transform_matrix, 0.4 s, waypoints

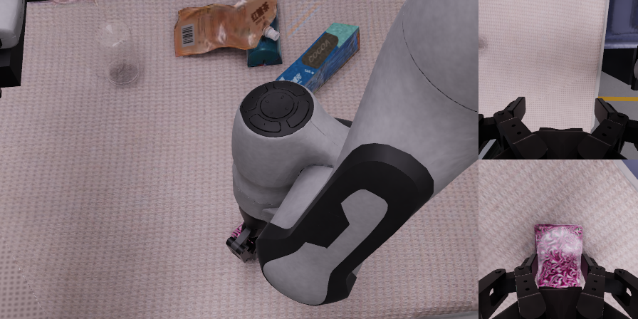R 314 -28 20, 0 0 -100, -67 74 0, 52. L 334 255 322, 2 0 -100, -100 1 -2, 85. Camera 5 44 815, 48 -6 -87, -11 -99 0
right matrix: -0.742 -0.670 -0.001 0.314 -0.670 0.742 -0.004 -0.028 0.003 -0.002 -1.000 0.020; gripper: 0.052
left matrix: -0.007 -1.000 0.022 0.334 -1.000 0.007 0.004 0.255 -0.004 -0.022 -1.000 0.322; gripper: 0.085

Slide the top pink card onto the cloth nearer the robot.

right matrix: -0.567 -0.823 -0.012 0.292 -0.823 0.568 -0.004 -0.038 0.010 0.007 -1.000 0.040; gripper: 0.020
